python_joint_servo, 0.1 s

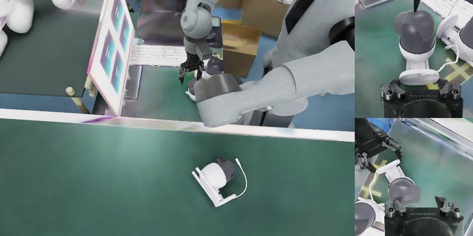R joints -133 -85 73 102 61 -30 -29, 387 7 139, 4 8 -100, 89 45 7, 71. L joints 166 69 -56 -126 -100 -31 -57, 278 32 22, 49 -35 -80, -57 -82 1, 80. Camera 399 600 947, 3 -46 -89, -100 -7 0
right.servo_j([-2.318, -1.478, 1.280, 1.781, 1.073, -0.529, -0.505])
right.gripper.move(0.071)
left.servo_j([2.890, 1.204, -0.982, -2.191, -1.741, -0.535, -0.998])
left.gripper.move(0.080)

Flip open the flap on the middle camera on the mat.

right.servo_j([-2.326, -1.469, 1.299, 1.762, 1.051, -0.534, -0.526])
right.gripper.move(0.070)
left.gripper.move(0.065)
